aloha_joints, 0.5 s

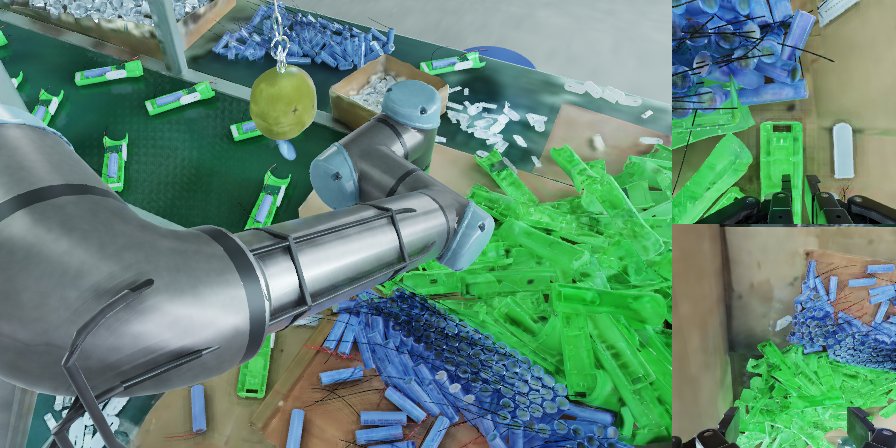R joints 46 -128 110 -94 -71 -42, 369 -288 417, 48 -2 -88, -2 100 -3, 87. L joints 71 -57 86 -119 -90 -7, 683 144 56, 0 1 -100, 21 98 1, 15. Camera 160 -10 773, 57 28 -77, 45 -89 0
[1.247, -0.991, 1.496, -2.075, -1.564, -0.114, 0.17, 0.796, -2.230, 1.918, -1.647, -1.244, -0.735, 1.00]

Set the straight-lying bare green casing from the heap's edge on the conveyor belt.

[1.253, -0.971, 1.508, -2.104, -1.558, -0.108, 0.16, 0.796, -2.230, 1.918, -1.647, -1.244, -0.735, 1.00]
